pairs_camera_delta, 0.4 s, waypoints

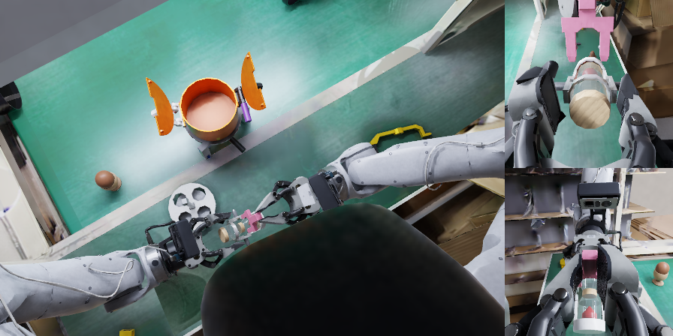R 16 90 734, -89 35 -31, -41 -90 17, 13. L -37 127 795, 91 -38 15, 40 90 -17, 51. Camera 1037, 0 -19 -98

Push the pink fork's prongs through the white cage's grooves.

R: position x=-3 y=+3 z=+4 rotation rx=-0.6 ry=-0.4 rz=+0.1 grip=-13 | L: position x=+0 y=+0 z=-1 rotation rx=+0.0 ry=+0.1 rz=-0.1 grip=-17
